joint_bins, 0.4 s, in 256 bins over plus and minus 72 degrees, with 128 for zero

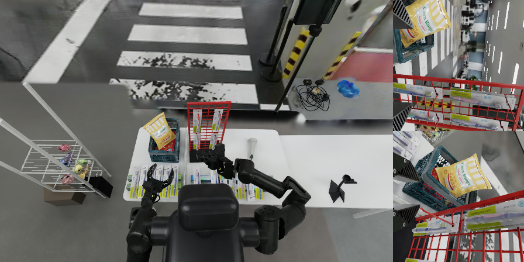R joints -42 -50 57 -127 -90 26 -38, 466 4 317, 64 56 -52, 50 -82 -27, 36. L joints 37 11 8 -125 16 -4 -19, 406 219 289, 95 -31 -2, -31 -95 7, 106. Camera -89 33 1429, 54 0 -84, 1 -100 1

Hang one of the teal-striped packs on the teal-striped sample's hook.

111 144 137 157 82 162 106 88 128 128 128 128 128 128 128 255
